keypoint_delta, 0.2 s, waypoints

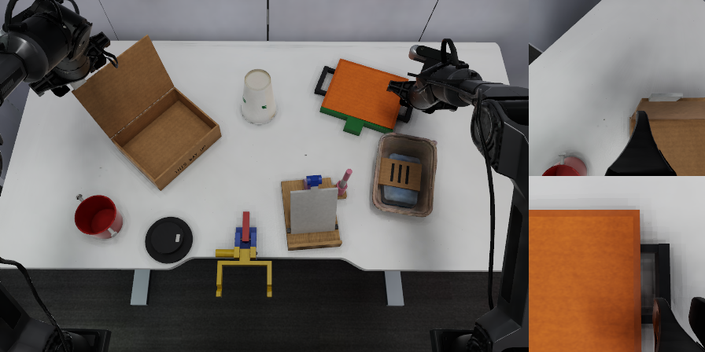R 332 793 515, 15 90 40, 93 0 -37, 21. L -347 606 453, -35 88 33, 69 0 73, 47. Camera 857, -1 92 39, 100 1 0

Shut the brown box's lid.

R500500500504500499496500502 L493512505504501504497501498
